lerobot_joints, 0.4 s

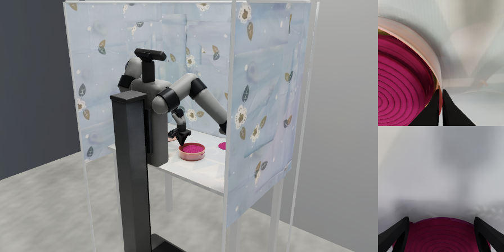R joints -23 44 -30 -85 -51 -28 -74, 458 -267 13, -1 -2 -100, 72 69 -3, 71. L joints -55 46 -82 -104 -52 -28 -56, 329 97 57, 1 -1 -100, 1 100 -1, 3. Camera -1073 -1116 852, 72 60 -34, 64 -77 0
{"right_j1.pos": -22.7, "right_j2.pos": 43.9, "right_j3.pos": -29.6, "right_j4.pos": -85.2, "right_j5.pos": -50.6, "right_j6.pos": -28.5, "right_j7.pos": -73.6, "right_grip.pos": 79, "left_j1.pos": -54.7, "left_j2.pos": 46.3, "left_j3.pos": -82.4, "left_j4.pos": -103.8, "left_j5.pos": -52.0, "left_j6.pos": -28.4, "left_j7.pos": -56.0, "left_grip.pos": 4}

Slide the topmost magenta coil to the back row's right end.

{"right_j1.pos": -23.5, "right_j2.pos": 42.4, "right_j3.pos": -28.4, "right_j4.pos": -82.4, "right_j5.pos": -51.6, "right_j6.pos": -30.3, "right_j7.pos": -72.6, "right_grip.pos": 80, "left_j1.pos": -54.7, "left_j2.pos": 46.2, "left_j3.pos": -82.5, "left_j4.pos": -104.0, "left_j5.pos": -52.0, "left_j6.pos": -28.3, "left_j7.pos": -56.0, "left_grip.pos": 0}
